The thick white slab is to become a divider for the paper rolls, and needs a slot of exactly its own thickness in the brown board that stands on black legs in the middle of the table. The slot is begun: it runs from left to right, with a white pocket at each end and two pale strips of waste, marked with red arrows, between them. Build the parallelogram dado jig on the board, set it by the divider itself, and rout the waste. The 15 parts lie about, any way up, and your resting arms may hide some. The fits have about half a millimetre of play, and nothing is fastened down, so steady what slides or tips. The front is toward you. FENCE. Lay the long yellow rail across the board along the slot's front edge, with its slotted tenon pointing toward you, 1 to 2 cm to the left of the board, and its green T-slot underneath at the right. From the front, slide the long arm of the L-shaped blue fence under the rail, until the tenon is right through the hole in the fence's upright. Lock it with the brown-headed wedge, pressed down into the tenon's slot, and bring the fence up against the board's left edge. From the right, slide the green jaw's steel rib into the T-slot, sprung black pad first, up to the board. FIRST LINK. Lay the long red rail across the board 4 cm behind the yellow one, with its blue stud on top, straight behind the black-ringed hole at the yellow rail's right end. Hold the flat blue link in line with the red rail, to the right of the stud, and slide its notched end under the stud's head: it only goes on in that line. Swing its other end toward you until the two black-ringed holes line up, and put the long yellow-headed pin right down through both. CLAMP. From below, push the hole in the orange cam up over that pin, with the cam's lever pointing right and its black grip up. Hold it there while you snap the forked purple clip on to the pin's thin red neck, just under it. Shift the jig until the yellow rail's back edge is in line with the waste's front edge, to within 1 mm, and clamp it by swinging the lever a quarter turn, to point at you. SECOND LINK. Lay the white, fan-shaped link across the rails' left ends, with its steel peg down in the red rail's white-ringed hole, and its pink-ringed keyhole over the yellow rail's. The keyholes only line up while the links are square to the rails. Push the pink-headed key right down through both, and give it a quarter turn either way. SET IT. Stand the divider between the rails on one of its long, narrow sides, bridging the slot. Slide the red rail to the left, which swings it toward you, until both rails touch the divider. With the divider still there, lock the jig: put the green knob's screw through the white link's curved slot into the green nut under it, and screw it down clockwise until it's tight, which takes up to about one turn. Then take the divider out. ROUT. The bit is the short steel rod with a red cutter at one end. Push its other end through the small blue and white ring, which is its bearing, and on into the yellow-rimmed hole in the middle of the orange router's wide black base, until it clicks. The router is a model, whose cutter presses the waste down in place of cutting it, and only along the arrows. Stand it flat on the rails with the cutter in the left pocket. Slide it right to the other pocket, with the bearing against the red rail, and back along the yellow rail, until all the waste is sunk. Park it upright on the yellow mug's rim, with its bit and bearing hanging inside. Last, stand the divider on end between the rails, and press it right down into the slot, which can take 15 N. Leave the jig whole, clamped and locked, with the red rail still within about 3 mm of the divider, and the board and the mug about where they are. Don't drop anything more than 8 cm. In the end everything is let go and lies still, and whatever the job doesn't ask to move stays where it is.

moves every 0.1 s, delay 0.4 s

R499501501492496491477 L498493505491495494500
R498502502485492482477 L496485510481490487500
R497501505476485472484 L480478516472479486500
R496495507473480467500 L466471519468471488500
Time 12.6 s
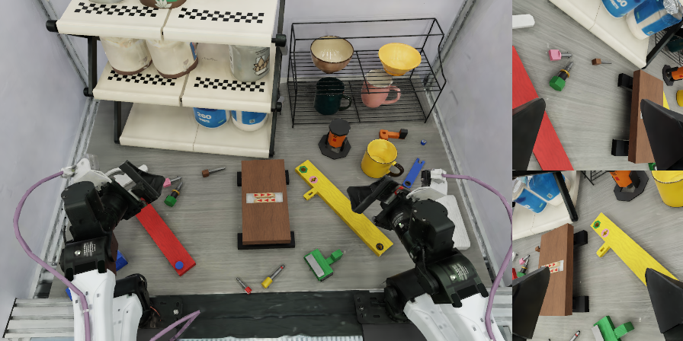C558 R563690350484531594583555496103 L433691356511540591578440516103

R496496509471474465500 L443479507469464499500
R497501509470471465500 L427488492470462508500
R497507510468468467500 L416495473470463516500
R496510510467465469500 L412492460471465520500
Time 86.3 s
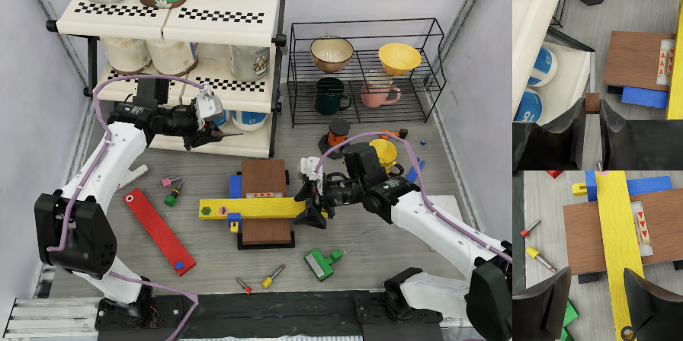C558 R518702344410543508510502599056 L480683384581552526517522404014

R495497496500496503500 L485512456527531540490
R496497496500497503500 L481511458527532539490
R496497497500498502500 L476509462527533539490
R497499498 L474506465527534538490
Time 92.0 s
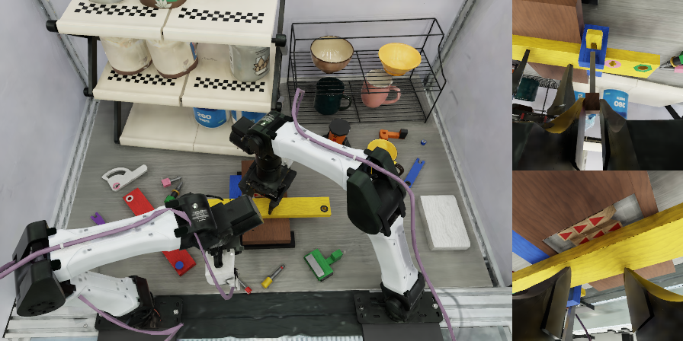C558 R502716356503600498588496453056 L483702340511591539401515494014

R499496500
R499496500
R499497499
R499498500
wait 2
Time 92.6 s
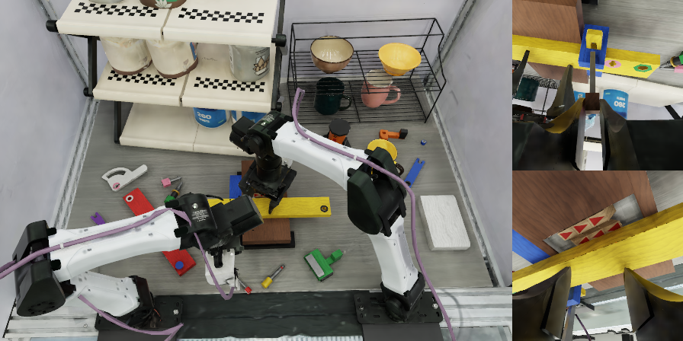C558 R502716357503600498588496453056 L483702340511591539401515494014

R500502499
R500506499
R502509499499500498500
R503512498499500497500
R505516497498500496500
R506518497498500495500
R509519497497500494500
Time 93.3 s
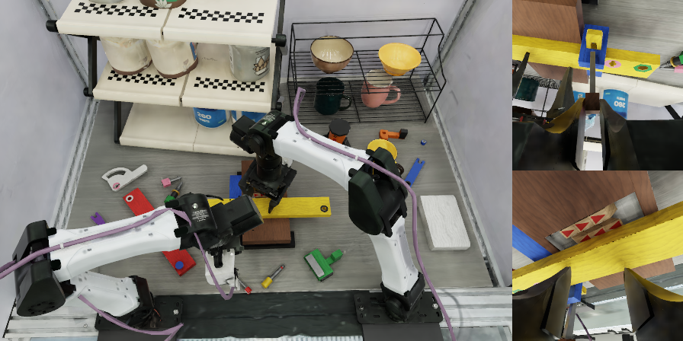C558 R501715357502600499588498453056 L483702340511591539401515494014

R511519497497500493500
R511519496497500493500
R511518496497500493500
R510518496497500493500
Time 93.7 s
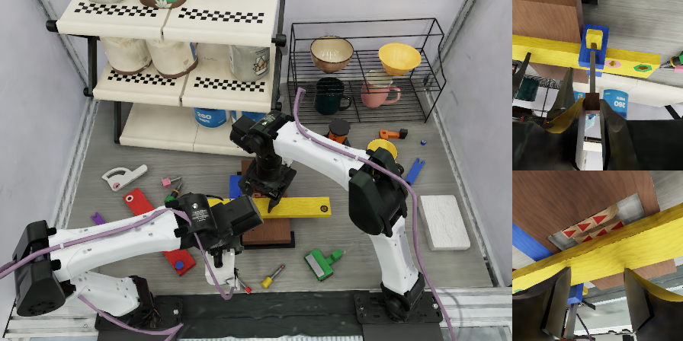C558 R501716357502600500588498453056 L483702340511591539401515494014

R509517496497500494500
R508517496497500494500
R508517496497500494500
R507515497497500495500
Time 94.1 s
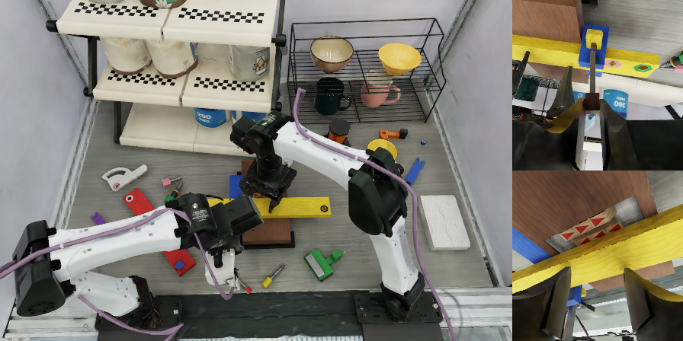C558 R502716357503600500588497453056 L483702340511591539401515494014

R505514498497500496500
R505514498498500496500
R505513498498500496500
R505513498498500496500
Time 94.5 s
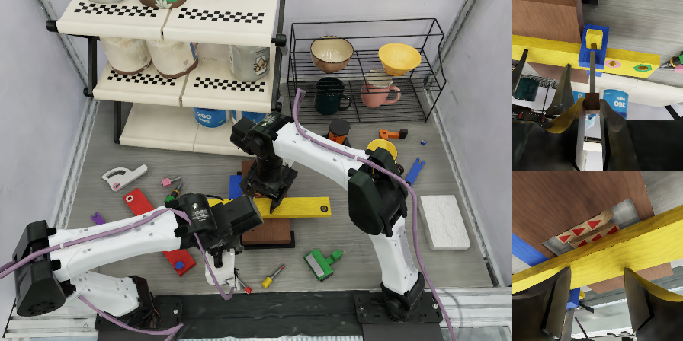C558 R502717357504600500588496453056 L483702340511591539401515494014

R505513497497500496500
R505513497497500496500
R505513498498500496500
R505513498498500496500
R505513498498500496500
R505513498498500496500
R505513498498500496500 L501502501
R505513498498500496500 L501505502500502500490
R505513497497500496500 L502506503
R506513497497500496500 L502506503
R505513497497500496500 L501506503
R505513498498500496500 L501506502
R505513498498500496500 L501505502
R505513498498500496500 L501505502
R505513498498500496500 L501505502
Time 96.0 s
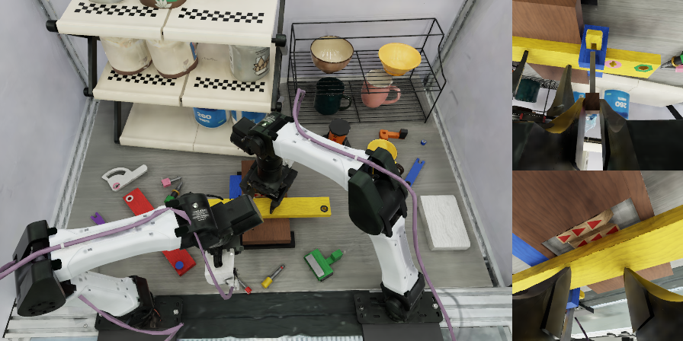C558 R502717357504600500588496453056 L483702340511592538401514495014

R505513498498500496500 L500504502
R505513498498500496500 L501502501
R505513497497500496500
R506513497497500496500
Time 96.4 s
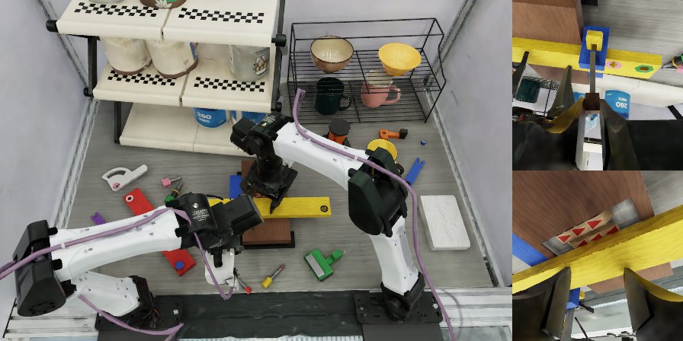C558 R502717357504600500588496453056 L483703340511592538401514496014

R505513498498500496500
R505513498498500496500
R505513498498500496500
R505513497497500496500
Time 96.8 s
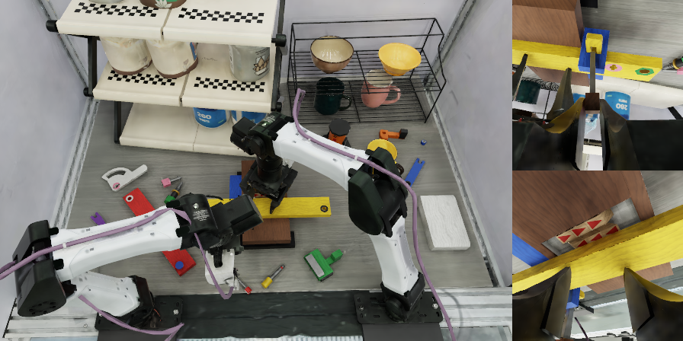C558 R502717357504600500588496453056 L483703340512592538401514496014

R505513497497500496500 L499501500
R505513498498500496500 L499501501501500501490
R505513498498500496500 L499503501
R505513498498500496500 L499503501
R505513498498500496500 L499504501
R505513498498500496500 L499503501
R505513497497500496500 L497503501
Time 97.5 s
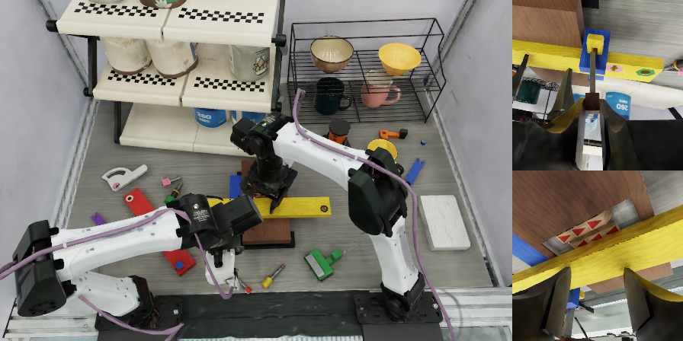C558 R502717357504600500588496453056 L483704340512592538401515496014

R505513497497500496500 L496502500
R505513497497500496500 L495502501
R505513498498500496500 L493502501
R505513498498500496500 L492502501
R505513498498500496500 L491502501
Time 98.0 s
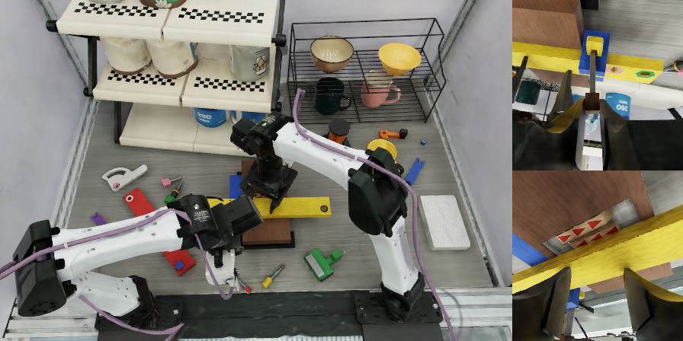C558 R502717357504600500588496453056 L483704340512592538401515496014

R505513498498500496500 L489503501
R505513498498500496500 L488504501
R505513498498500496500 L491505501500499504490
R505513498497500496500 L494506500500499506490
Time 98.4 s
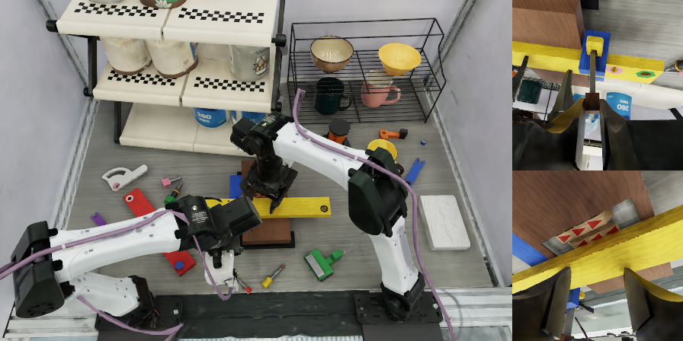C558 R502717357504600500588496453056 L483704340513591539401516497014

R506513497497500496500 L494506500500499506490
R505513498498500496500 L497507500500499508490
R505513498498500496500 L499508500500499509490
R505513498498500496500 L499507500500499509490
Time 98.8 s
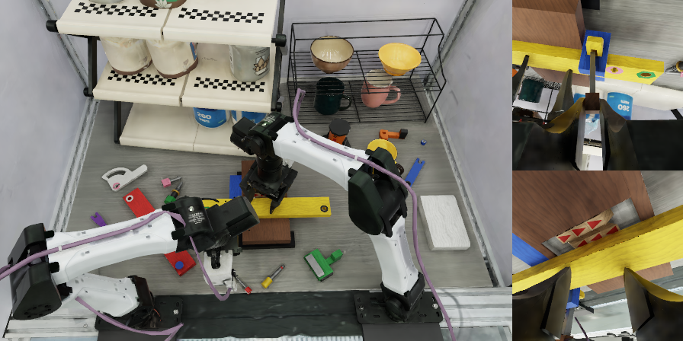C558 R502717357504600500588496453056 L483704340515591539402517497014

R505513498498500496500 L498505501500498507490
R505513498497500496500 L497506501499498505490
R505513498497500496500 L497507500499498504490
R505513498498500496500 L497507500499498504490
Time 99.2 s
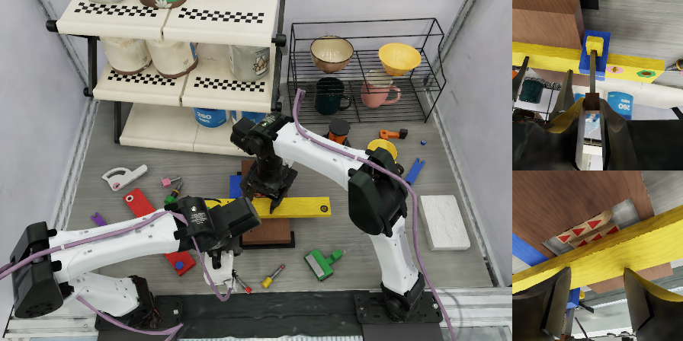C558 R502717357504600500588496453056 L483704340513591539401514498014

R505513498498500496500 L497507500499498504490
R505513498498500496500 L497507500499498504490
R505513498498500496500 L497507500499498504490
R505513498497500496500 L497507500499498503490
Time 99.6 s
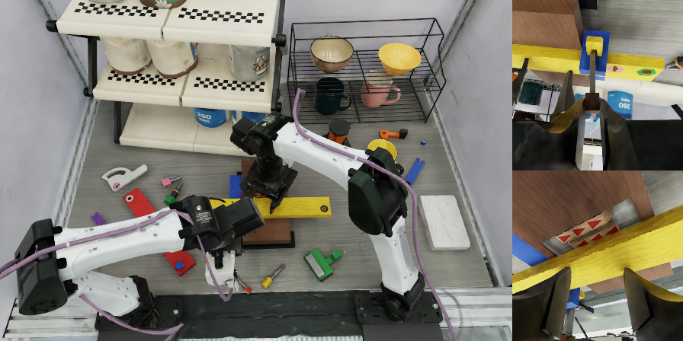C558 R502717357504600500588496453056 L484704340511591539401513498014

R505513497497500496500 L497507500499498504490
R505513498498500496500 L497507500499498504490
R505513498498500496500 L497507500499498504490
R505513498498500496500 L497507500499499504490
R505513498498500496500 L497507500500499503490
R505513498498500496500 L496505500500499503490
R505513498497500496500 L494503500500499502490
R505513497497500496500 L494503500
R505513498498500496500 L493502500
R505513498498500496500 L493502500
R505513498498500496500 L494502500
R505513497498500496500 L493503500
R505513497497500496500 L493502500
R505513498497500496500 L494503500
R505513497497500496500 L494502500
R505513498498500496500 L494502500
R505513498498500496500 L494502500
R505513498498500496500 L494502500
R505513498498500496500 L494502500
R505513498498500496500 L495502500
R505513498498500496500 L496502501
R505513497497500496500 L496502500
R505513497497500496500 L496502500
R505513498497500496500 L496502500
R505513498498500496500 L496502500
R505513498498500496500 L496502500
R505513498498500496500 L496502500
R505513498498500496500 L496502500
R505513498498500496500 L496502500
R505513498497500496500 L496502500
R505513498497500496500 L497500500500499503490
R505513498498500496500 L498499500500499505490
R505513498498500496500 L499498500500499505490
R505513498498500496500 L499497500500499505490
R505513498498500496500 L498498500500499504490
R505513498498500496500 L498498500500499503490
R505513498497500496500 L498498500500499503490
R505513497497500496500 L498498500500499503490
R505513497498500496500 L498498500
R505513498498500496500 L498498500
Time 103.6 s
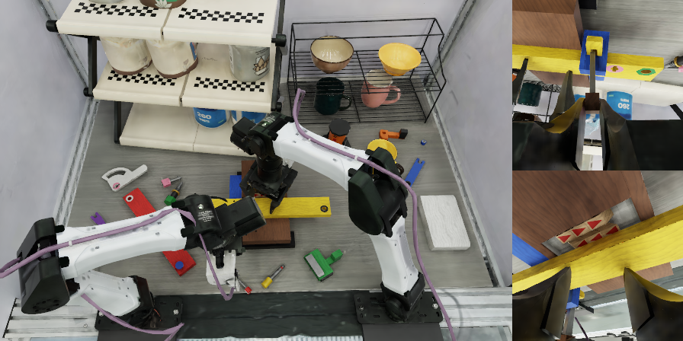C558 R502717357504600500588496453056 L484704340509592539401511498014

R505513498498500496500 L499497500
R506513498498500496500 L499497500
R506513498497500496500 L499497500
R505513498497500496500 L499498499
R505513497498500496500 L500498500
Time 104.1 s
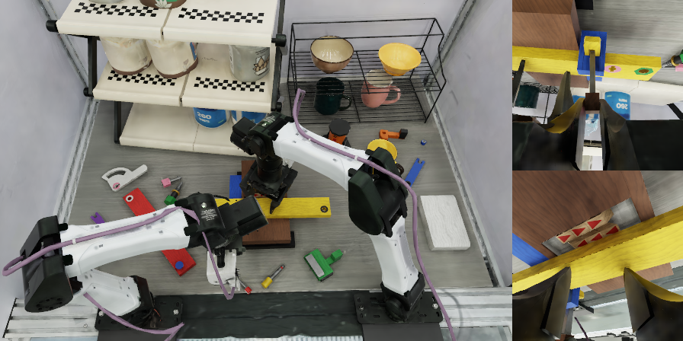C558 R502717357504600500588496453056 L483704341507592538400509497014

R505513498498500496500 L500498499
R506513498498500496500 L501498499
R506513498498500496500 L502498499
R506513498498500495500 L502498499
R506513498498500495500 L502498499
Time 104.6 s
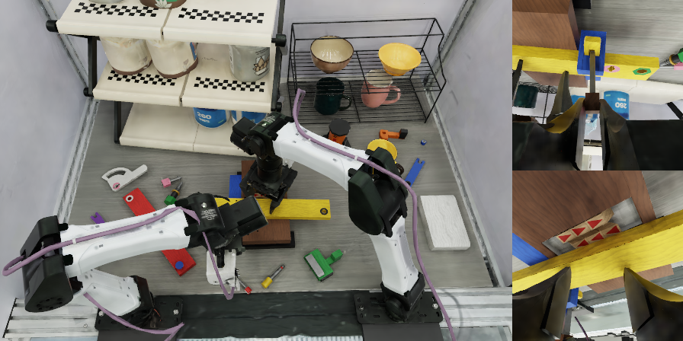C558 R502717357504600500588496453056 L483704341506592539400508496014

R506513498498500495500 L503499499
R506513498498500496500 L509499500500501495490
R506513498498500496500 L515498501500501492490
R506513498498500496500 L516497502500501492490
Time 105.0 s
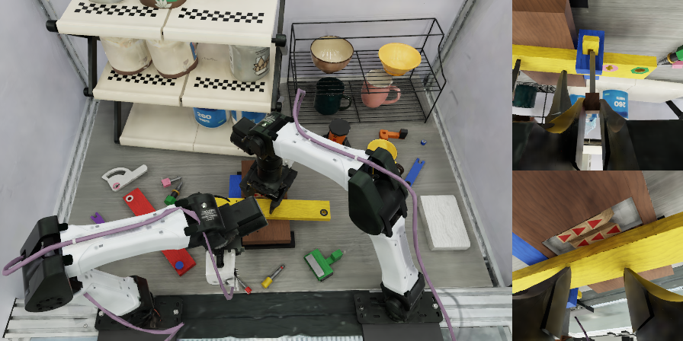C558 R502717357504600499588496453056 L482704341503592539400505496014

R506513498498500495500 L515498501500501492490
R506513498498500495500 L513498501500501493490
R506513498498500495500 L510498501500501495490
R506513498498500496500 L508498501501501496490
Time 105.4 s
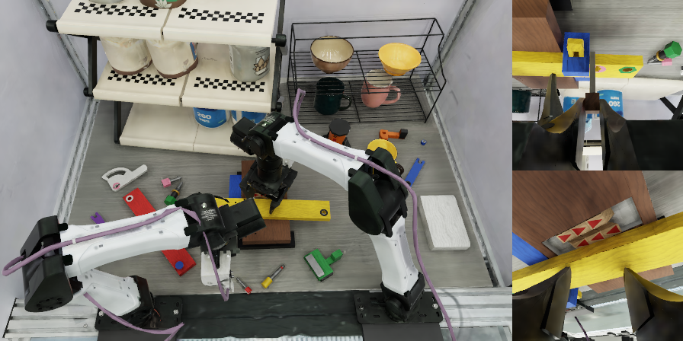C558 R502717357504600499588496453056 L479704340499592538400501495014

R506513498498500496500 L508498501501501496490
R506513498498500495500 L508498501501501496490
R506513498498500495500 L507498502501500496490
R506513498498500495500 L507498502501500496490
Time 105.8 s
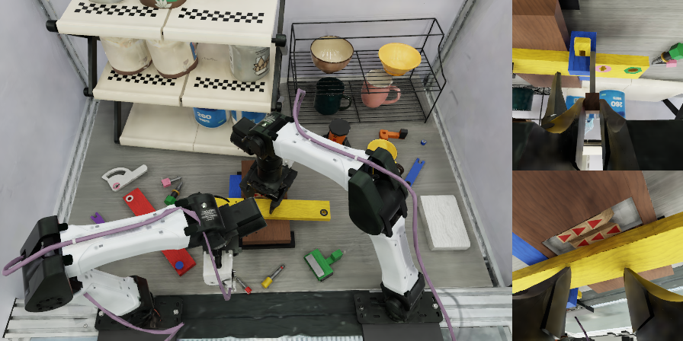C558 R502717357504600500588496453056 L481704340502592539400504495014

R506513498498500495500 L507498502501501496490
R506513498498500495500 L507498502501501496490
R506513498498500495500 L506499501
R506513498498500495500 L493502499500500504490
R506513498498500495500 L488503499500500507490
R506513498498500495500 L487503499500499507490
R506513498498500495500 L487503499500499507490
R506513498498500496500 L487503499500499507490
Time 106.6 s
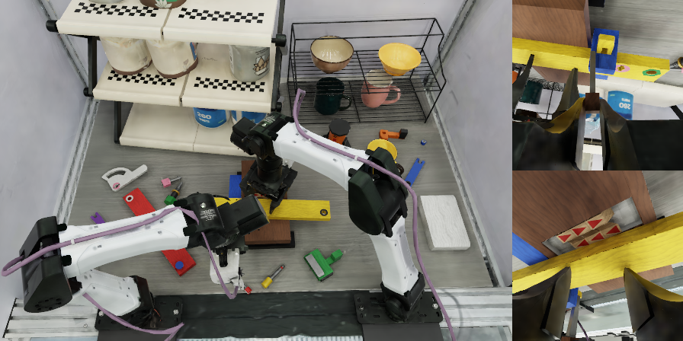C558 R502717357504600500588497453056 L486703341511592539401514496014

R506513498498500495500 L488502499500499506490
R506513498498500495500 L491502499500500505490
R506513498498500495500 L495502499
R506513498498500495500 L498501499
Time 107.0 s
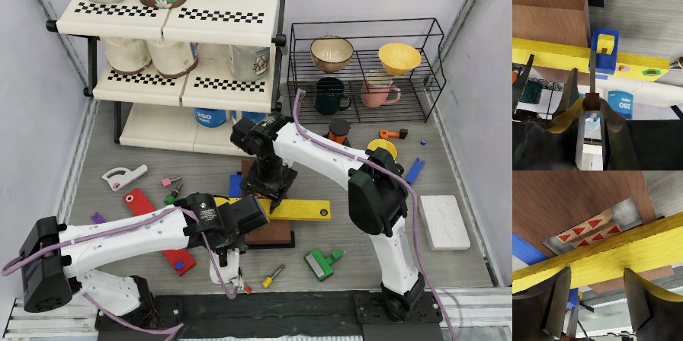C558 R502717357504600500588496453056 L485703341510592539401513496014

R506513498498500495500
R506513498498500495500
R506513498498500495500 L502501499
R506513498498500495500 L502501499
